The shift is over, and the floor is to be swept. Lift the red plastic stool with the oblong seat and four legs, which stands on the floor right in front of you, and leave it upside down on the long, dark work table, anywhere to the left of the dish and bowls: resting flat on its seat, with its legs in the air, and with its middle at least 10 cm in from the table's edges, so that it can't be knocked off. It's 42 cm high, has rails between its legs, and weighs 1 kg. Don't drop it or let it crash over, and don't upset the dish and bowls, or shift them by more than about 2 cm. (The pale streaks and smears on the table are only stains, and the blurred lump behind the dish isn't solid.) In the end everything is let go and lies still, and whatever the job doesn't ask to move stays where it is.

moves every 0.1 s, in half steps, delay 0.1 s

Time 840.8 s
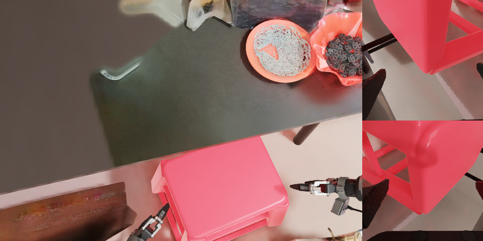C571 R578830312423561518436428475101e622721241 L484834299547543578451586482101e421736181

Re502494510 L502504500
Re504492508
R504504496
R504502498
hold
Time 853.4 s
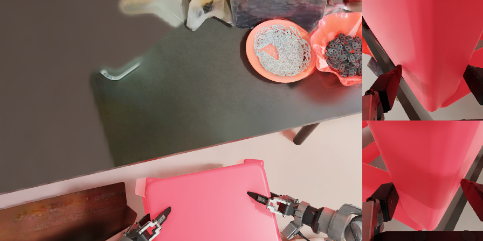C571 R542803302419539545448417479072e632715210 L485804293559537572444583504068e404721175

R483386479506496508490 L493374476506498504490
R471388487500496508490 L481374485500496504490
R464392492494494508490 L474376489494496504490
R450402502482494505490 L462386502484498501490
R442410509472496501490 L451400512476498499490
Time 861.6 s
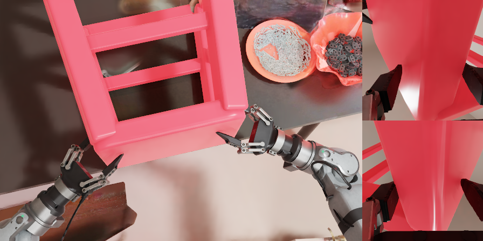C571 R517741331411465530469498405072e611734230 L460738321572474564434504575067e404726184

R495522486 L502526492
R495518488 L502522494e527516489
R494512492e482512489 L502516496e526516491
R494508494e484512489 L502512498
R494508494 L502512498
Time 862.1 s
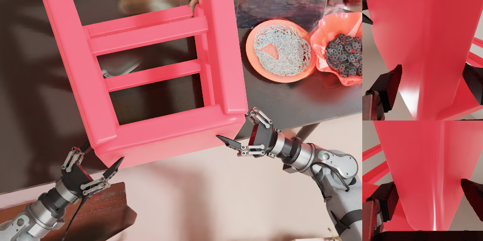C571 R517743331411464529469499405072e609736229 L460740320572474564434503575067e407728183

R492508492 L502512498
R492508492 L502512498
R492510494 L502512498
R494508494 L502512498
R492508492 L502512498
R492508492498498500529 L502512498496500500535
R494508494498498500529 L502512498496500500535
R494506494498498502525 L500510498498498500530
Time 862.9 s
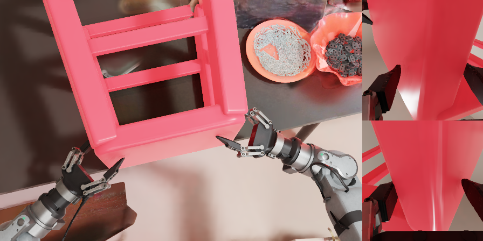C571 R516744330411465529469498405083e608737228 L461741319572475564435504575079e408728183

R502502498500500500510 L496504502500498500512
L496502502
L496502502
hold
hold
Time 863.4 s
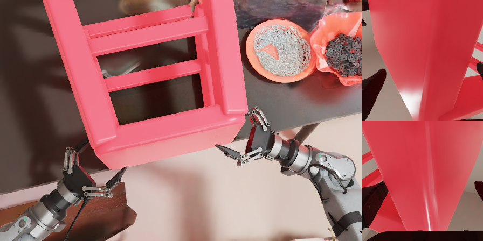C571 R516745329411465529470497405100e608737228 L461742319572475565434505575100e407728182

R526488501490498504500 L477486487490500492500
R550478502478496507500 L455472472481500483500
R548482502482496505500 L457474472483502487500
R544480496480494507500 L459472472481502485500
R548476494472494509500 L453464470477502479500
R538482496480496505500 L465474474483502487500
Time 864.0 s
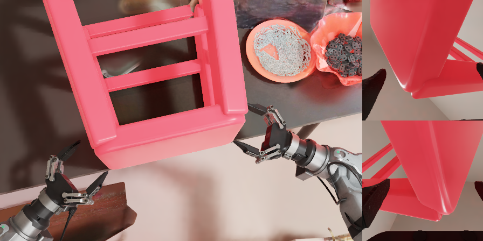C571 R526739329412465532474478406100e614733226 L451736314569476568437527573100e402720176

R532480495480494507500 L465472482481502487500
R536476496469492511500 L457462486473502479500
R538472500466494508500 L456458496471502477500
R530472501466494508500 L460460506471502477500
R522472503468494509500 L465460518471502479500
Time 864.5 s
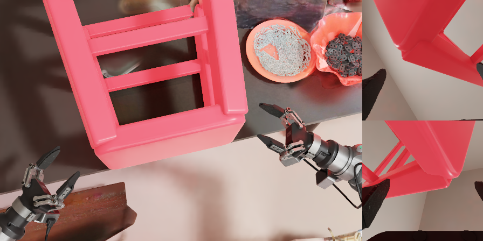C571 R536732329413467537482452414100e622727222 L440728311565479573446554564100e397710171

R518474507466496508500 L467462527471502479500
R512474509466496508500 L474464537471502479500
R508474510466494508500e526472497 L476468545471502479500
R503476514466496508500e522474499 L481470555471502477500
R497480516464496508500 L483474561471502477500
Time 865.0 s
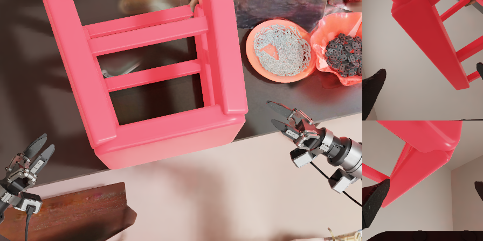C571 R540725332414473544490425434100e628720220 L432720321562486577462580546100e390704174

R491480516464498508500 L487480565471502479500
R491480518466498508500 L489486570471500479500
R492486508480498505500 L494492544483500487500
R491488514480500503500e518476511 L498498544482500489500e464460546
R491488522470500507500e521470517 L495502562475498481500e457450562
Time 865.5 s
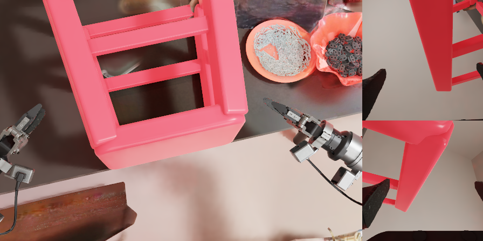C571 R539721337415481550496409458100e631717220 L429716335560492579479594526100e384702186

R487490511480498503500 L498502546482500489500
R485494511480498503500 L498506546480500489500
R485496521470500505500 L495508562473498483500e479476559
R487492515480500503500e517472521 L498498548482498489500e482472549
R487492515478500503500e519466525 L496504548480498489500
